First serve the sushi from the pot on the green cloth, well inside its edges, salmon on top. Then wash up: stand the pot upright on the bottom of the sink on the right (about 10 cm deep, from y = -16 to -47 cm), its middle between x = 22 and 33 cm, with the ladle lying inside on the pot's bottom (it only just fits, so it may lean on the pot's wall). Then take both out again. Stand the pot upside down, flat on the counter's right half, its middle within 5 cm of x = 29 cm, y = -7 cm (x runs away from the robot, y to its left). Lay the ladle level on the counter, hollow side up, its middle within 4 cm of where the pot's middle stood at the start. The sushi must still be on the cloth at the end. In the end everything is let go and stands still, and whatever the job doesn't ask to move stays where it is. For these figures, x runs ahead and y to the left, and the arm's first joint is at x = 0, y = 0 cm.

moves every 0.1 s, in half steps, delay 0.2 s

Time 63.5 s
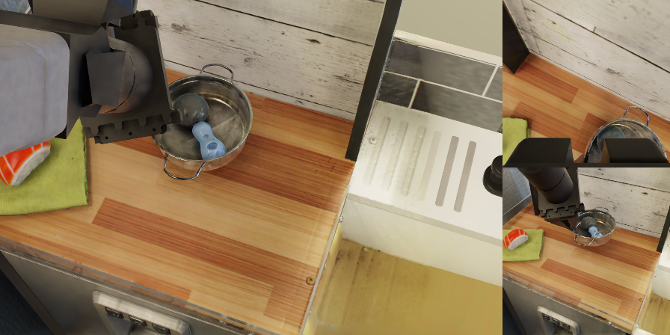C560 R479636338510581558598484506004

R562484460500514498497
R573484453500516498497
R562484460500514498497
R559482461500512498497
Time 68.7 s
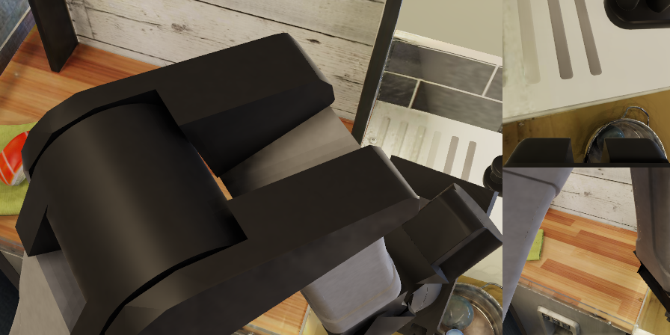C560 R542670306544580540583480449004

hold
R500498500500500500519
R500500500500500500519
R500500500500500500517
R498500498
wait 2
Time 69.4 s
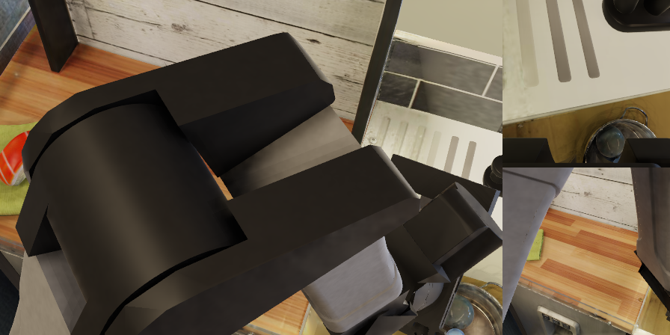C560 R542670306544580540583480449022

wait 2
R489474492498492500500
R482448486498484500500
R473422478498476500507
R467404476498472500507
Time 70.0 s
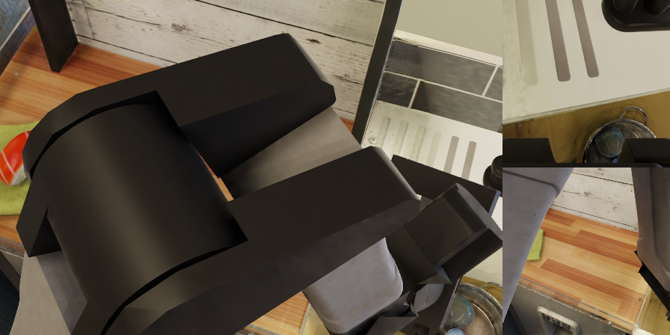C560 R542669306544580541584480449022

R468434482498478502500
R464474485495484507500
R459508487492490513500
R459516487492494513500
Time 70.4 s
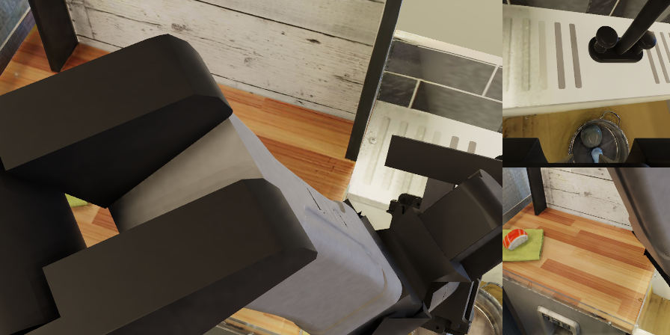C560 R544655304545577546587476457029

R469510488495496509500
R473506490495496507500
R477504493497498506500
R486498496
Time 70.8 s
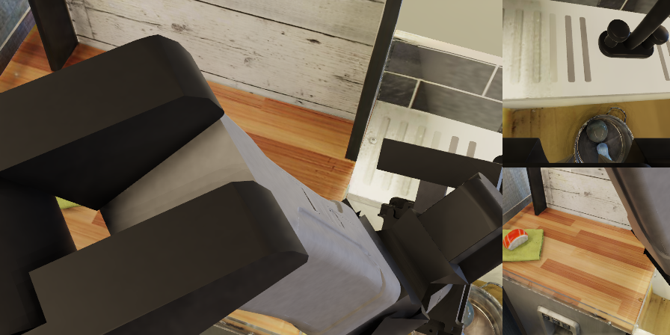C560 R541656303540579546589478459029

R496494501
R503490504
R505492505
R504496503
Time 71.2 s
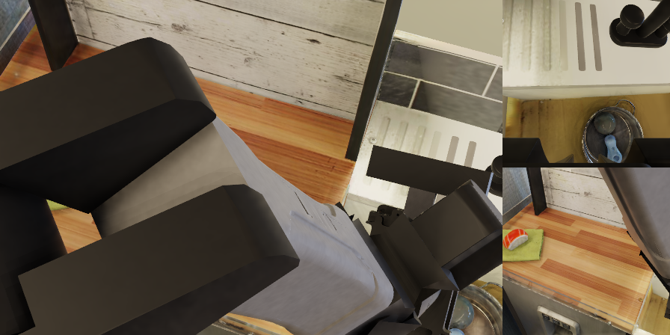C560 R538657302538581545590480460029

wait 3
R507522507
R511538511
R514552514
R515560512
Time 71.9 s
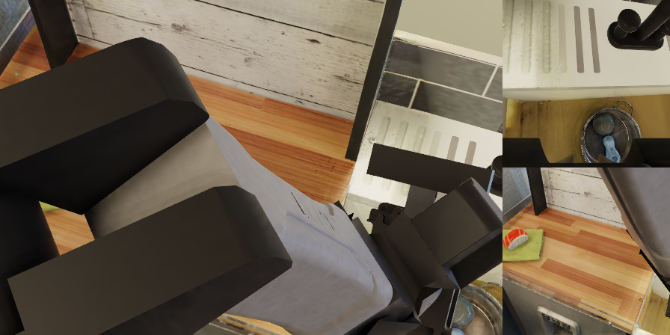C560 R538657302538580545589480460029

R514554514
R518536516
R520528517503500494500
R520526519503500494500
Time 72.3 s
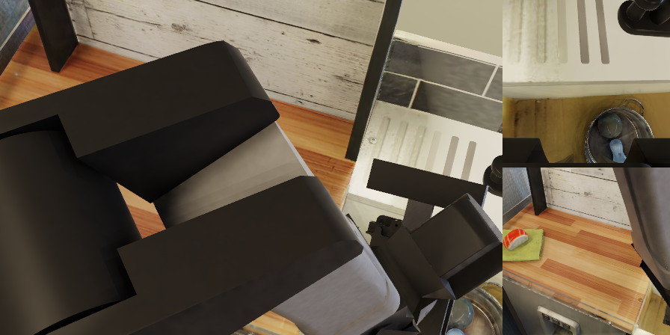C560 R539664302537582544590481460029

R518528518
R516530516
R518528516
R520524517
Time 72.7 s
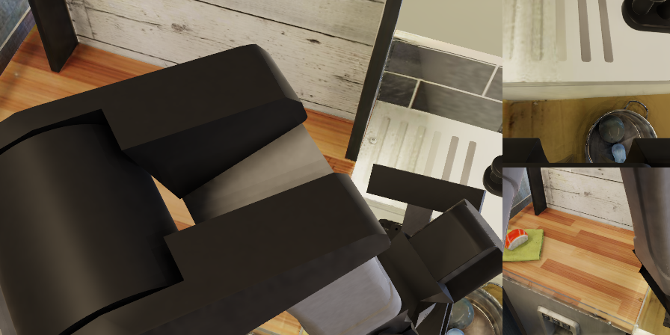C560 R539667303537581545590481461029

R520518517
R520512517
R520508517
R520508517
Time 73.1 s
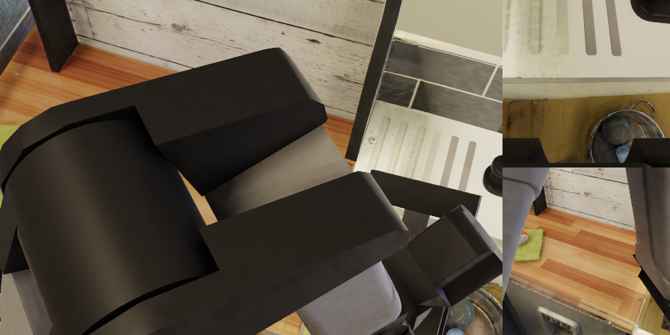C560 R539669303537582545590481461029

R516508514
R511504508
R506500501
hold
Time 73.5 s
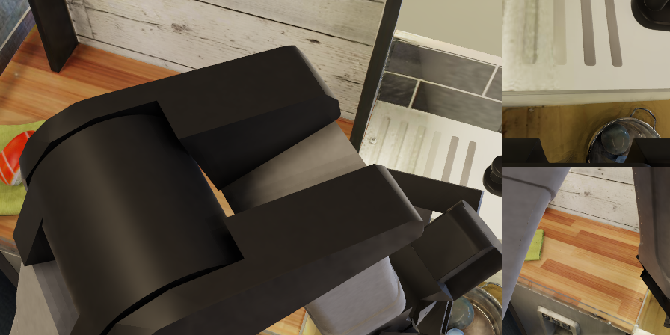C560 R541670305538580546590480461029

hold
hold
hold
R498502498498500500472
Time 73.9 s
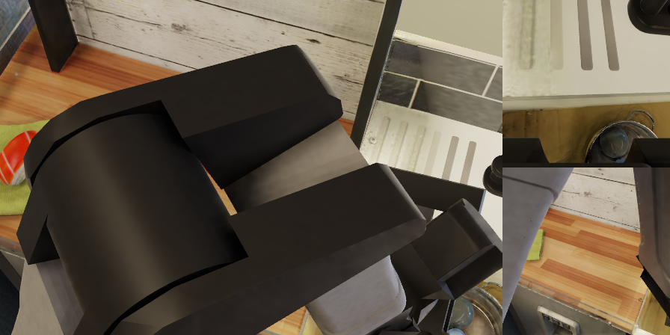C560 R541670306538580546590480461029

R500502498498500500472
R498502498498500500485
hold
R496502499
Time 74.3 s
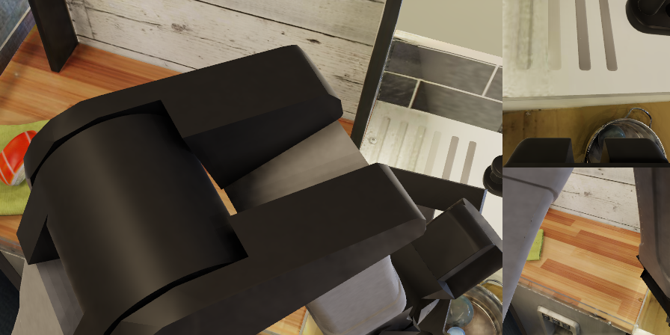C560 R542670305539580546589479460004

R496502499
R496502499
hold
R498494500
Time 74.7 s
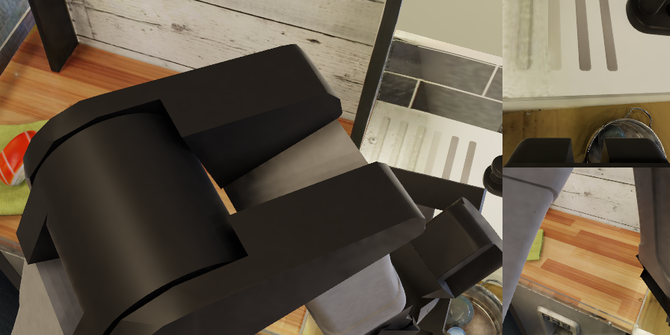C560 R542670305539580545589479460004

R496488499
R496448499
R496408499
R492372499
R496348503
R490348503
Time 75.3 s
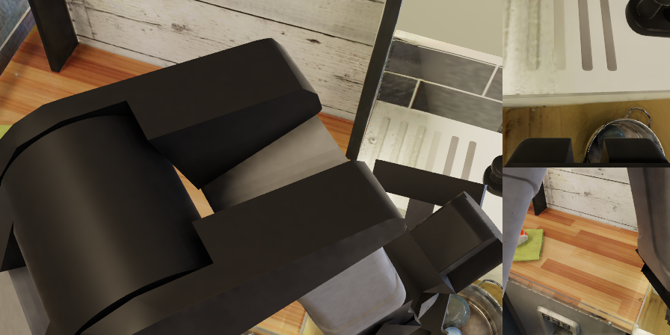C560 R540665305538581545590480461004

R474362497
R447394503497504510497
R426416513496508514497
R410450527496512514497
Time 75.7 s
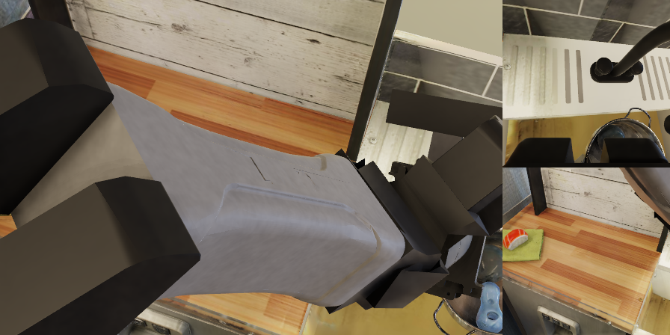C560 R542642308542577547589476461004

R407472532498518512497
R415482533499522510497
R418488528499526508497
R417494521499528508497
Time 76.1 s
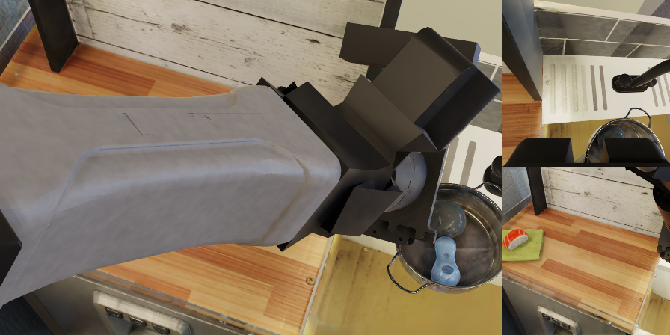C560 R531634316539579546589479460004

R417496519499528506497
R417496517499528506497
R421494518499528504497
R423492518499528504497
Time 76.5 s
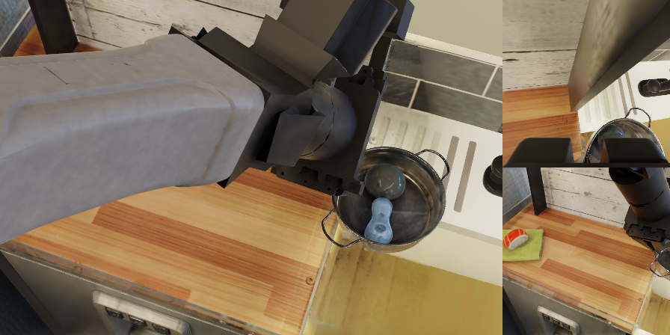C560 R518634325540580544587482454004

R425494520501530504497
R430494523501530504497
R442494525502528502497
R466510516500524502497
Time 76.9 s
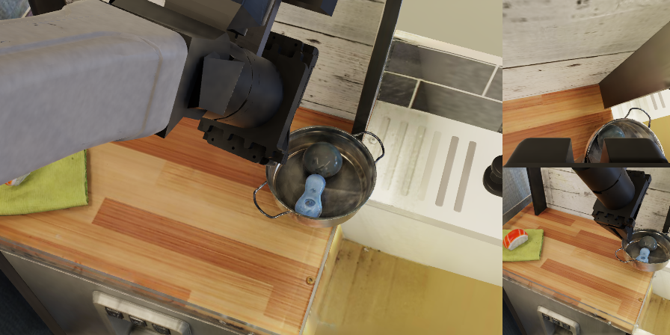C560 R504635332542581540583483447004

R486528502498520502497
R497536492496516501497
R499532492498510500497
R496528497502506498497
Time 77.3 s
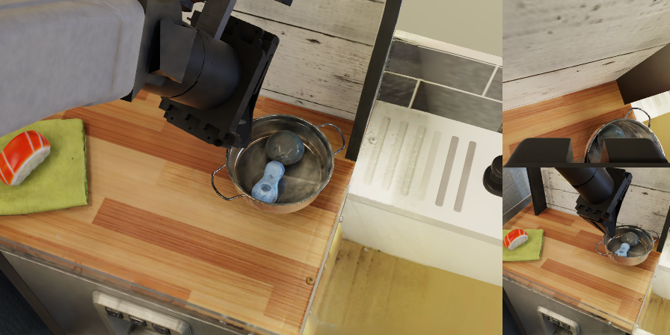C560 R498637336544582537579484440004

R496524499504504499497
R498520498
R501520496
R503520496
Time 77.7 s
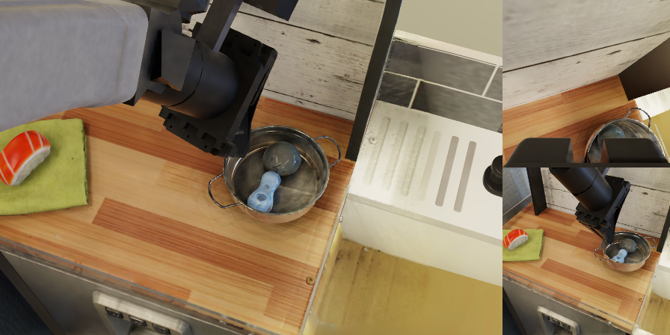C560 R497641336545582535577484438004

R501524494
R501526492
R501518492
R501512494
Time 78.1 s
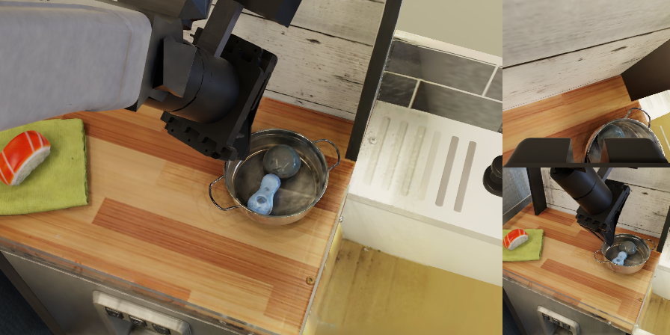C560 R497643336545582535577484438004

R501508494
R501508492
R499508490
R499508490
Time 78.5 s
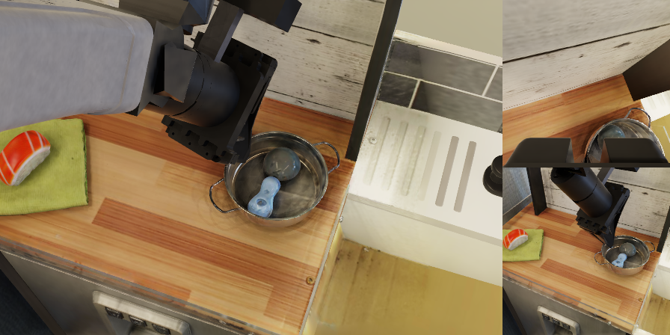C560 R497644336546582536577484438004

R499506490
R497506492
R497504494
R497504494
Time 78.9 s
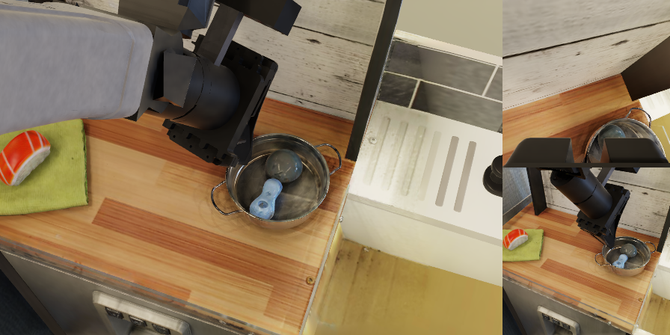C560 R498644336547581536576484437004

R495504493
R495504493
R495504493
R495504493498500502518
R495504493498500502518
R495504493498500502517
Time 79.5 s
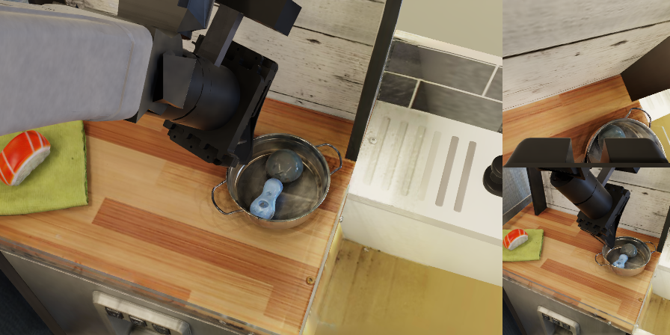C560 R498644336547580536576484437004

R499494504
R501492506
R501492506
R501492506
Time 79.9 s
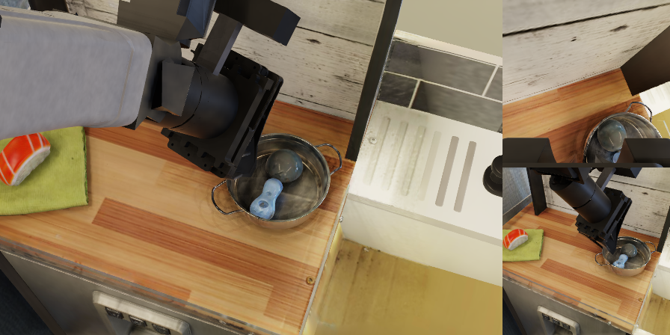C560 R497646334547581535576484437021

R501452506513498496500
R501410508527498491500
R508412489525490497505
R514434468515480506505
R511482463501482510500
R511512445488480515505
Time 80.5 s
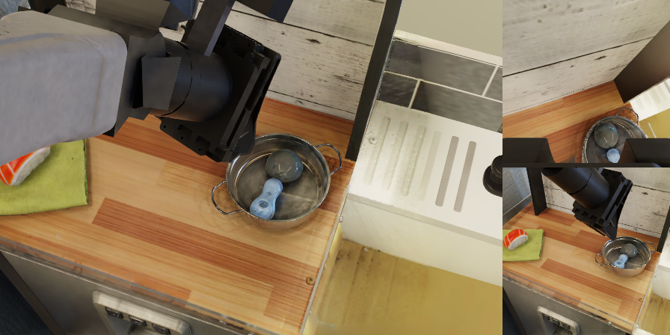C560 R497634336547576545577490437024

R501516446486476516505
R501506450490474515500
R503498464495480509500
R500496472497480506505
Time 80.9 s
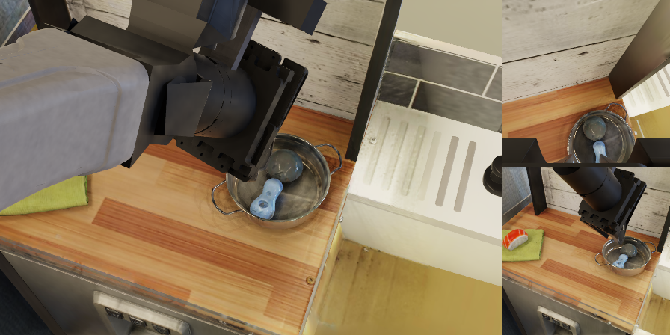C560 R500633329538580546582494443031

R499500474495482505505
R504498472495484505500
R506496471497486506500
R507494475497486504500
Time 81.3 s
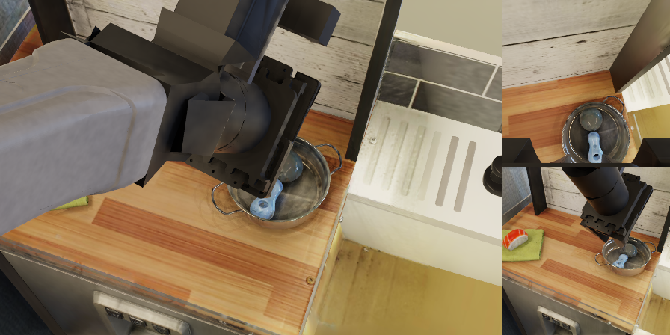C560 R500633325530583547586498450036

R509490477499486504500
R509488481500488502500
R508488489502490500500
R508486497503494496500
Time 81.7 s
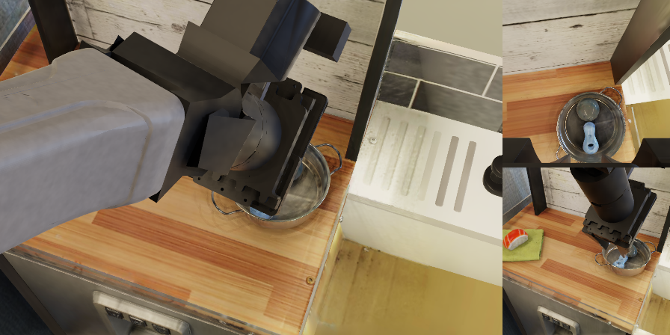C560 R500634322524585547589501453036

R510484501505496495500
R512484502505498495500
R512484502505498495500
R512486502503498494500
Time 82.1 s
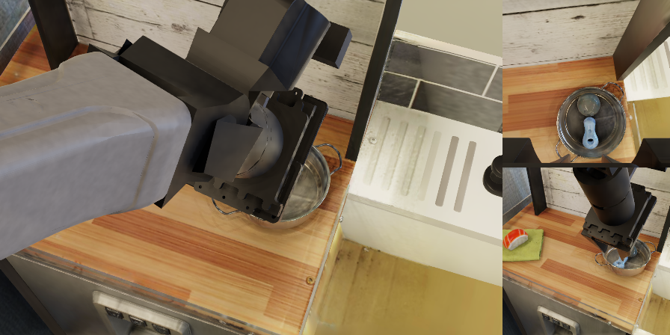C560 R500634321521586547590502456036

R510492501
R506494503
R506494503
R504494503
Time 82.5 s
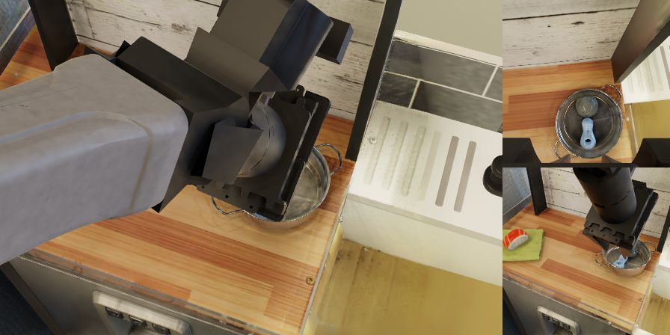C560 R500633320522585548590501457036

R504496503
R504496503
R502498502
hold
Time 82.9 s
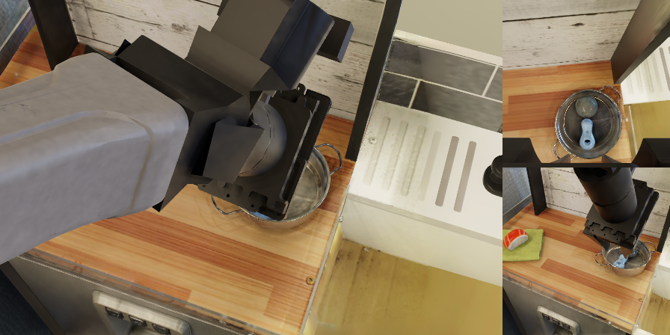C560 R501633321522585548590501457036

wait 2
R507518511
R512532520500498500500
R517542526
R518548533
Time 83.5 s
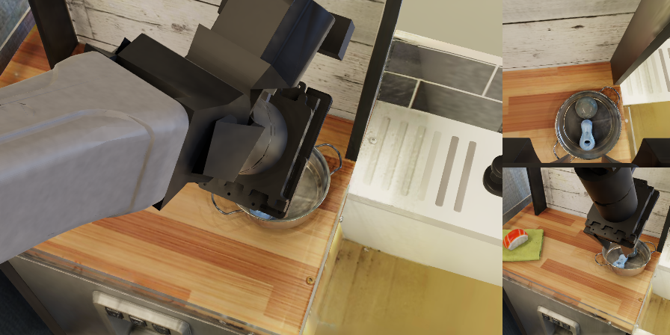C560 R501633321522585548590501457036

R518542533504496499500
R516530532506496497500
R514526530506496497500
R511528526
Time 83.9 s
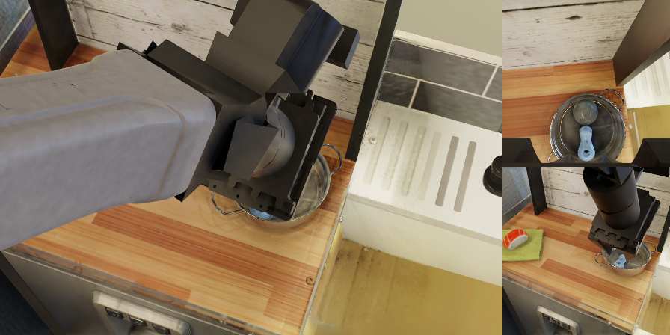C560 R503638323521586547590501457036

R509532523
R507532523
R505532523
R504530519
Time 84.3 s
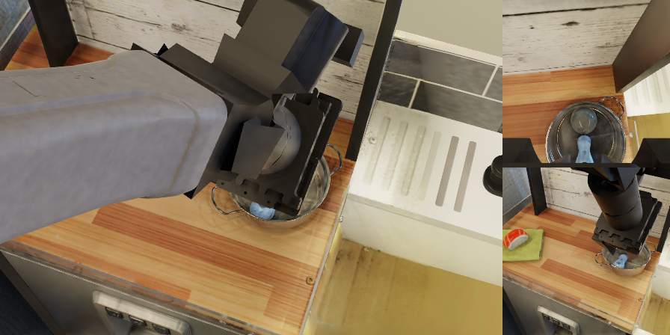C560 R504640325522585548591501457036

R502526516
R500522512
R498520512
R497522510
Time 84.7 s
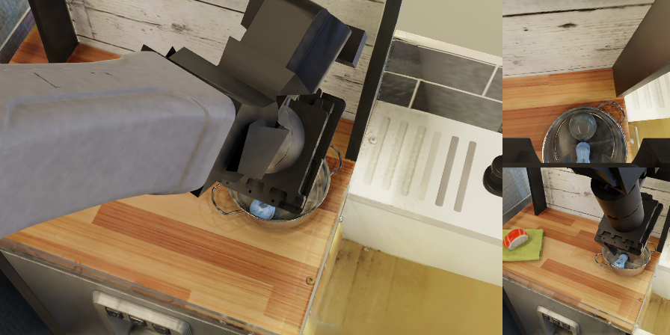C560 R505641326522585549591500457036

R497522510
R495520505
R496512501
R494508499
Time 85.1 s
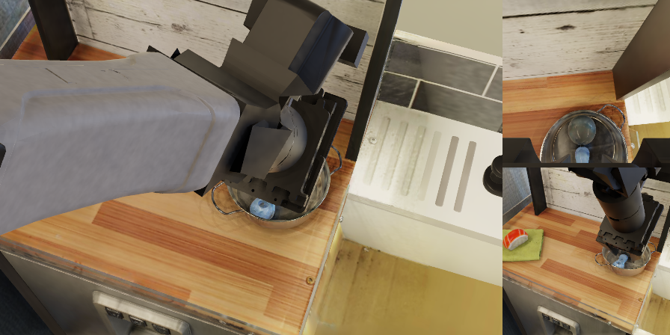C560 R505642327523584549591500458036

R493508495
R493510493
R495508493
R496504497
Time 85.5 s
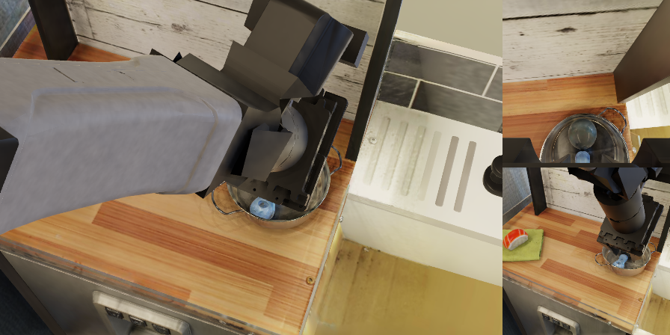C560 R506643328522584550591501458036

hold
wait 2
R498500500498500502493
R498500500498500502493
R498500500500500500487
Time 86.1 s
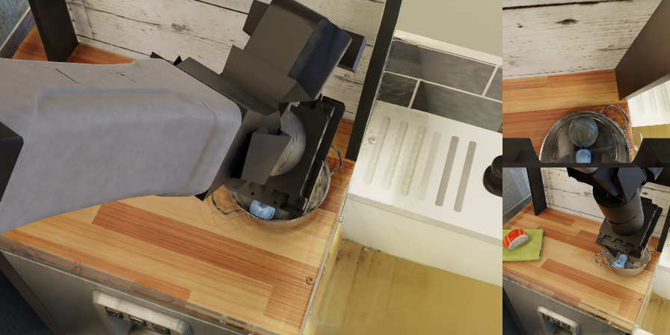C560 R505644327522584549591501458034

R500498500500500500487
R500496500500500500487
R500498500500500500491
R500498500500500500495
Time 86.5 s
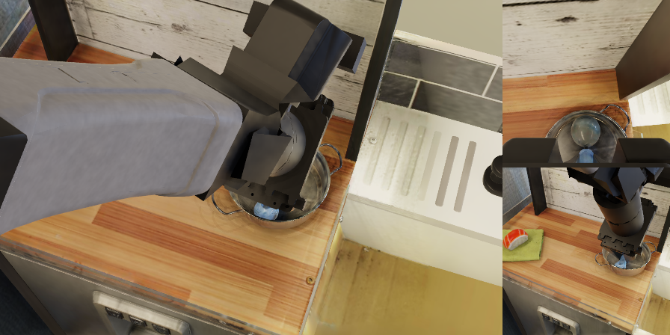C560 R505644327522584549591501458015

R500498500500500500492
R500496500500500500495
R500498500500500500495
R500490500
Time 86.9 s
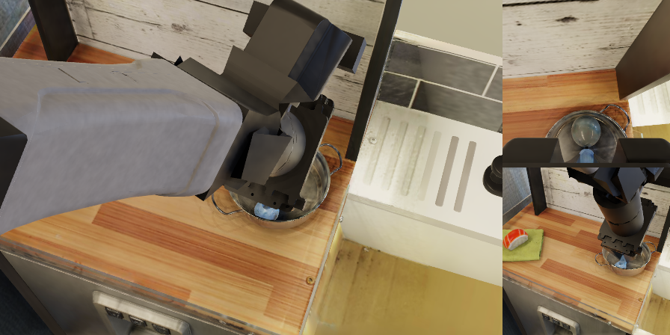C560 R505644327522584549591501458014

R500484500
R500448500509500493490
R500414502520500484490
R476418517518508486490
R449444532511516493490
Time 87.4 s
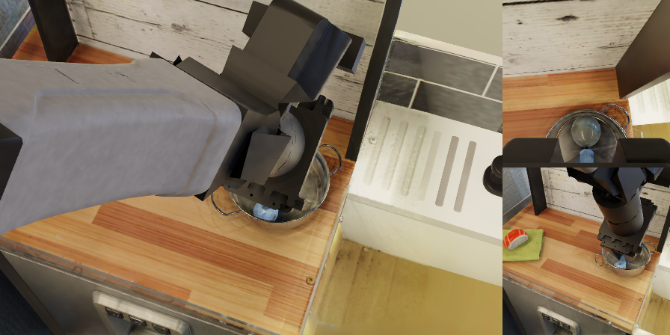C560 R505642327522584550591501458014

R434488528497520504490
R433508521491530509490
R443506521489538507490
R451502524489540505490
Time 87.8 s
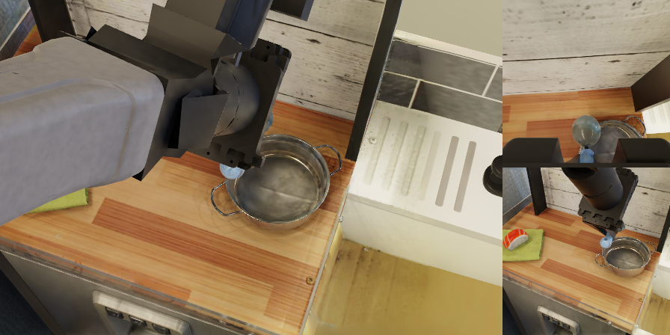C560 R496633333525579556591500459014

R450500530491542505490
R454500530493542505490
R458502525494540503490
R476518513494532501490
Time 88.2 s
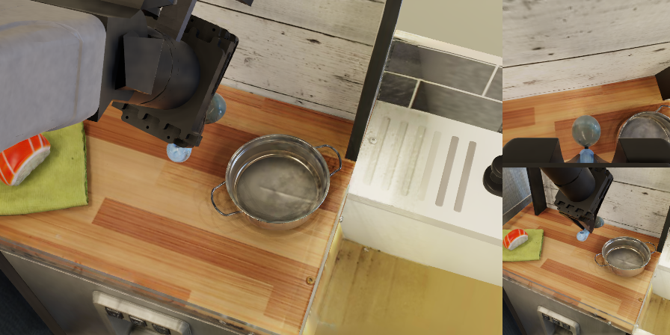C560 R484635339528583549586501450014

R494528503496526499490
R508534497496522499490
R510532499498516498490
R508528503500512498490
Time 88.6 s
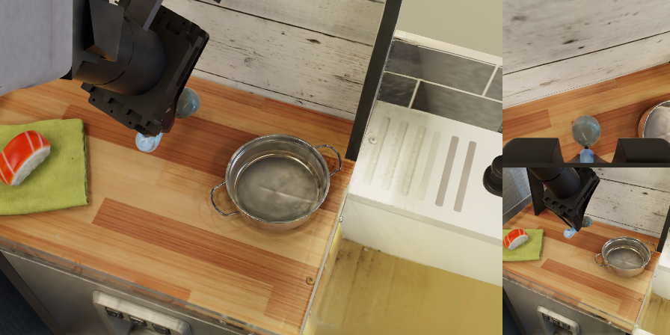C560 R478638341531585544581501441014

R505526505504510497490
R505520505504508497490
R505520505504508497490
R507520507504508497490
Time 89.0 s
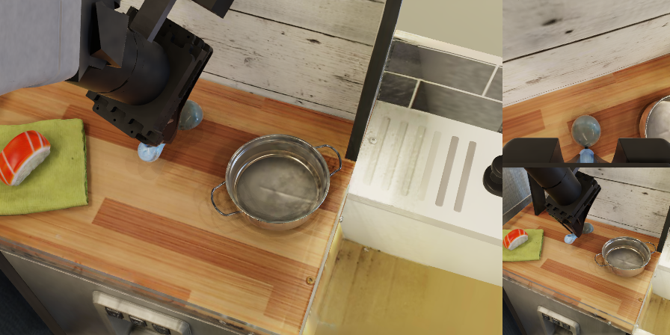C560 R478641341531586541579500438014

R509524507504508497490
R507522505504506497490
R507516505504506497490
R507508507506506497490
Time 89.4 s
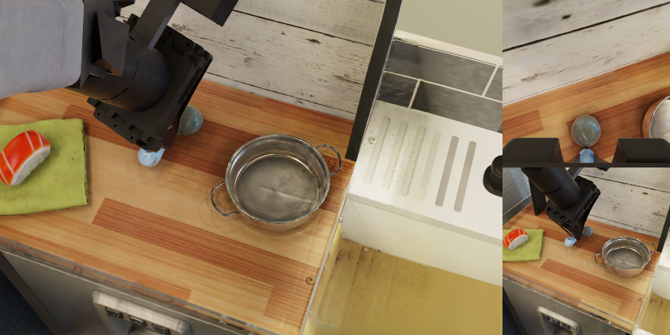C560 R478644341532586540578500438014

R507506507506506497490
R507506507504506497490
R507508505504506497490
R506506503503506496490
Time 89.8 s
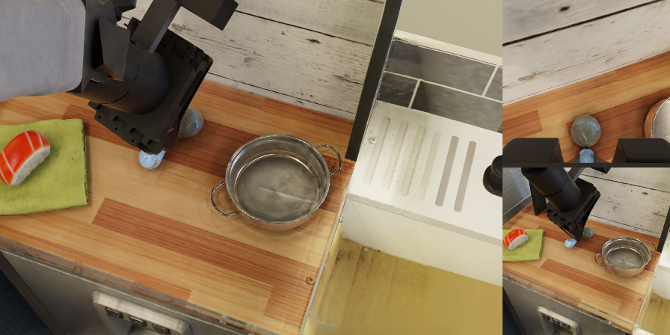C560 R478644341532586541578500438014

R504504503
hold
hold
hold
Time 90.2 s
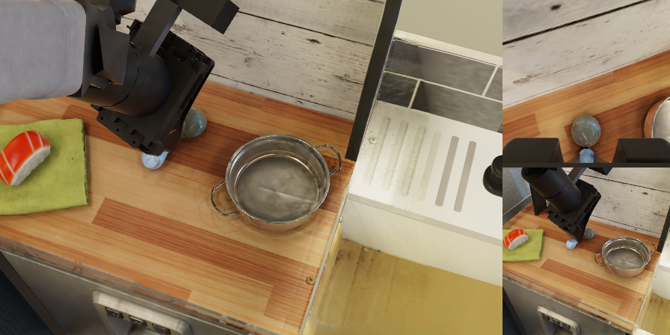C560 R479645342534584541577500436014

hold
hold
R500500498500498502527
R500500498500498502527
R500500498500498502524
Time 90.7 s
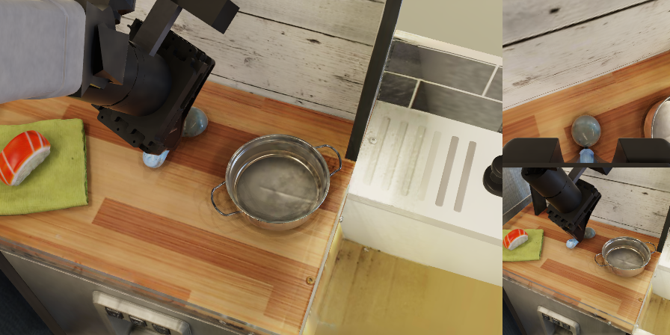C560 R479645342535584541576500436016

hold
hold
hold
hold
